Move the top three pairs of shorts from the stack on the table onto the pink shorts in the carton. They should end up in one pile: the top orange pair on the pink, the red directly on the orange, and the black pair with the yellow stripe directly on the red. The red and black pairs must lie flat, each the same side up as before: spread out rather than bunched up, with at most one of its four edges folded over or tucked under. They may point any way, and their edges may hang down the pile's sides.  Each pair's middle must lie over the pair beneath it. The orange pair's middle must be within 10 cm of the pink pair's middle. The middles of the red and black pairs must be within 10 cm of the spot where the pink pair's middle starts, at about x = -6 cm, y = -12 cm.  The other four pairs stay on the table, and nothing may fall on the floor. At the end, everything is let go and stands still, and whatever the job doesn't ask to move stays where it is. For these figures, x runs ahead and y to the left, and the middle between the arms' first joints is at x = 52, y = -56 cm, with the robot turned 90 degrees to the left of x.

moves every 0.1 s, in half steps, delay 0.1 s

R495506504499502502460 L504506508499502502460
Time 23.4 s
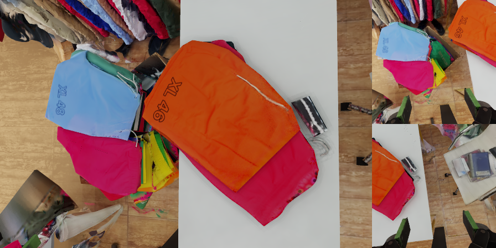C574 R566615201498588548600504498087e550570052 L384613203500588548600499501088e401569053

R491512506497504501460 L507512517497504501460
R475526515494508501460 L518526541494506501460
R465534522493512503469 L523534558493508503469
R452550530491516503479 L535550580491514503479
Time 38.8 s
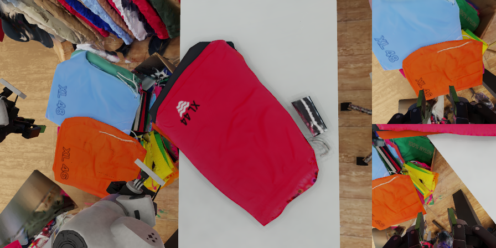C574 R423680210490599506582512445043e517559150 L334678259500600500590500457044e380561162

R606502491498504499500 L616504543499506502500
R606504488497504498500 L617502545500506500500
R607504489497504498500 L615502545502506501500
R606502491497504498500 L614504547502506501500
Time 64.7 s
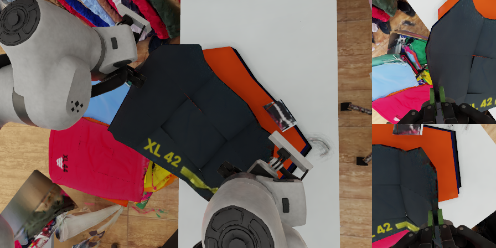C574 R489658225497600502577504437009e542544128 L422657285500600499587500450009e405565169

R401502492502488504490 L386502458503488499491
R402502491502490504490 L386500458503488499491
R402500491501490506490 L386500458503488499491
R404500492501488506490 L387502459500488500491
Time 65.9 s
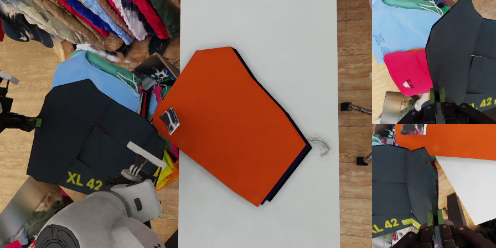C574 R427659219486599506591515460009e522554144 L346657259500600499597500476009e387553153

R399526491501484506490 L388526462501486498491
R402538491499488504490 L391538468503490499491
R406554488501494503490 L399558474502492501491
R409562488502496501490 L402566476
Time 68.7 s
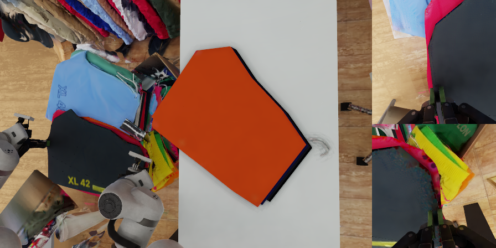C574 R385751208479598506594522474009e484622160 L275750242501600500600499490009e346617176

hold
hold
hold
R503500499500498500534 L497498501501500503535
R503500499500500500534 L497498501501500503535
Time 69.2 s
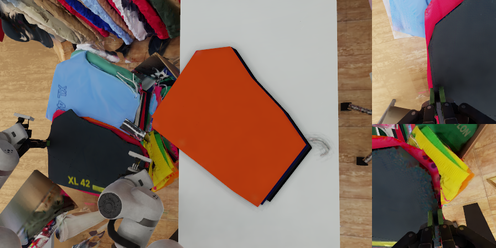C574 R385751208479598506594522475010e484622160 L275750242501600500600499490009e346616176

R501490498498500499533 L497490501500500500534
R496478502500502500524 L505484496497498498525
R498452499500500500515 L501454498500498500515
R501436498500500500506 L504436498500500500506
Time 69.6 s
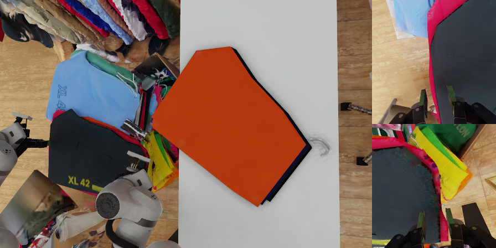C574 R385748208480598505595521475040e484619160 L274746243500600500600500491041e346614176

R512408494 L506414495
R522396489 L503406495
R536390479 L503402495
R546390476 L503406495
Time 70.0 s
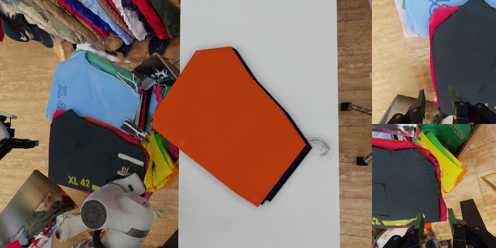C574 R387729207480598505595520476043e487601159 L274728243500600501600500490044e349600174

R546394476 L505412496
R543398476 L503414495
R535418481 L503428495
R529434483 L503444495
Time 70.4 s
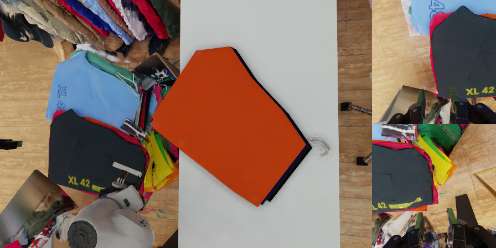C574 R396707203480598506595520475043e496580155 L274709243500600501600500490044e352588171

R517460490 L504470498
R510474492 L504480498
R504490498 L502492497
L502498497
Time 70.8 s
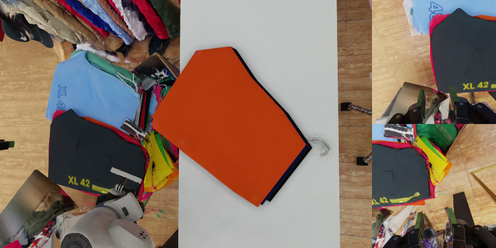C574 R400699201480598505595520475043e500573152 L275702243500600501600500490044e353584169

L502502497
hold
hold
hold
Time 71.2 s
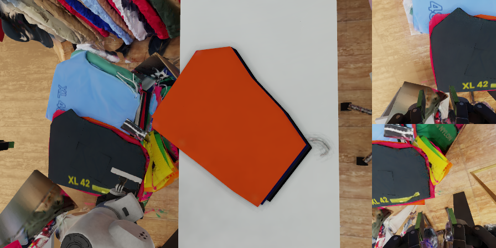C574 R400698201480598505595521475043e501572152 L275702242500600500600500490044e353584169

hold
hold
hold
hold
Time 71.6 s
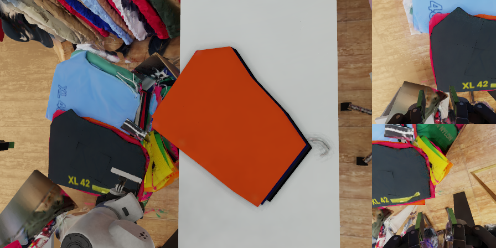C574 R400698201480598505595521475043e501572152 L275702242500600500600500490044e353584169

hold
hold
hold
hold
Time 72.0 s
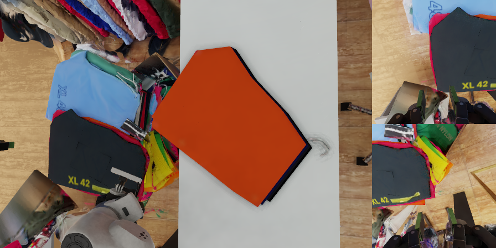C574 R400698201480598505595521475043e501572152 L275702242500600500600500490044e354584169

done
